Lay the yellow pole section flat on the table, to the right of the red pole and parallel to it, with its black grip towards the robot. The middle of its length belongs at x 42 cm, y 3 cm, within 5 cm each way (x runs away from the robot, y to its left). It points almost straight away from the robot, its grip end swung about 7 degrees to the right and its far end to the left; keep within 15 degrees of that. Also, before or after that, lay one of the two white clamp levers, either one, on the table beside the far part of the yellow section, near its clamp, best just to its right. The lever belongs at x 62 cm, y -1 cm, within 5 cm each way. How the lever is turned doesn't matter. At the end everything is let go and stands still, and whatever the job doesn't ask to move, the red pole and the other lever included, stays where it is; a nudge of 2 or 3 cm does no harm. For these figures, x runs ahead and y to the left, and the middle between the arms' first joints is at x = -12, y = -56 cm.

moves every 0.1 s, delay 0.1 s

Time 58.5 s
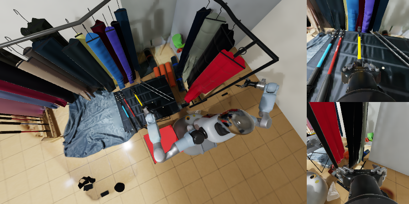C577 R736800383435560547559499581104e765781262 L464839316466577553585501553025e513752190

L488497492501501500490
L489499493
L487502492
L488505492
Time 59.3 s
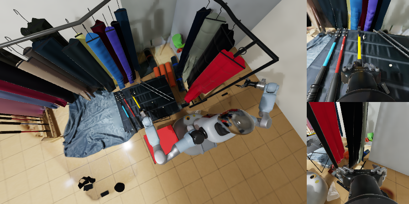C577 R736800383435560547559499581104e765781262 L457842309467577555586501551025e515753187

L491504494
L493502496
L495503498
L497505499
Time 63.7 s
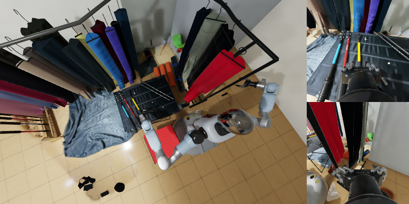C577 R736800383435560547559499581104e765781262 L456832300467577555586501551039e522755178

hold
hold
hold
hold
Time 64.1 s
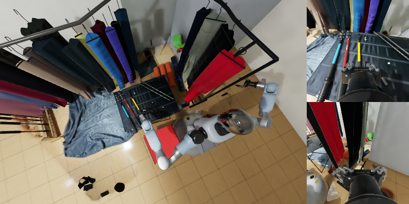C577 R736800383435560547559499581104e765781262 L456832300467577555586501551039e522755178

hold
hold
hold
hold
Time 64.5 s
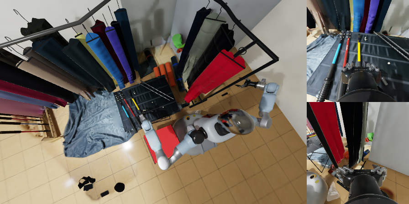C577 R736800383435560547559499581104e765781262 L456832300467577555586501551039e522755178

done
